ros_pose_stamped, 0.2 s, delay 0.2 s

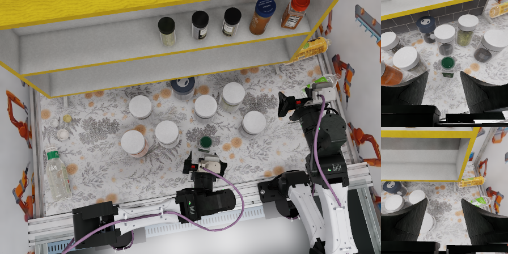R 271 -313 290, 98 -1 -21, -1 -100 -1, 76. L 157 -25 149, 94 -22 -26, -24 -97 -6, 75. Camera 36 42 1130, 22 -4 -98, -18 -98 0
right_pose: {position: {x: 0.2713, y: -0.3128, z: 0.2899}, orientation: {x: 0.778, y: -0.007, z: 0.628, w: 0.001}}
right_gripper: {position: 0.0763}
left_pose: {position: {x: 0.1570, y: -0.0252, z: 0.1487}, orientation: {x: 0.784, y: -0.117, z: 0.608, w: 0.050}}
left_gripper: {position: 0.0747}

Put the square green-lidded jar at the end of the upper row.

right_pose: {position: {x: 0.2713, y: -0.3128, z: 0.2900}, orientation: {x: 0.777, y: -0.007, z: 0.629, w: 0.002}}
right_gripper: {position: 0.0765}
left_pose: {position: {x: 0.1505, y: -0.0329, z: 0.1417}, orientation: {x: 0.775, y: -0.085, z: 0.623, w: 0.071}}
left_gripper: {position: 0.0746}
